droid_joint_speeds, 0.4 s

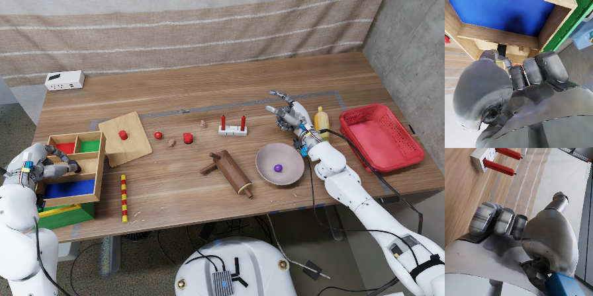R joints -49 -31 -21 -78 35 15 2, 651 -177 164, 42 91 6, -86 37 35, 95, tips -63 -111 233, -62 -224 231, -20 -142 134, 1 -143 131, 21 -149 124. L joints 69 25 -26 -131 51 27 -56, 497 427 212, 23 -24 -94, 71 70 -1, 18, tips -63 151 217, -63 178 218, -32 149 122, -11 150 120, 9 156 113. Camera 68 86 850, 53 -10 -84, -18 -98 0

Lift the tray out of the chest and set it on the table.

[0.00, 0.00, 0.00, 0.00, 0.00, 0.00, 0.00, 0.00, 0.000, 0.000, 0.000, 0.000, 0.000, 0.000, 0.000, 0.000, 0.000, 0.000, 0.000, 0.000, 0.000, 0.000, 0.000, 0.09, -0.11, 0.26, -0.19, 0.20, 0.13, 0.05, 1.00, 0.000, 0.000, 0.000, 0.000, 0.000, 0.000, 0.000, 0.000, 0.000, 0.000, 0.000, 0.000, 0.000, 0.000, 0.000]
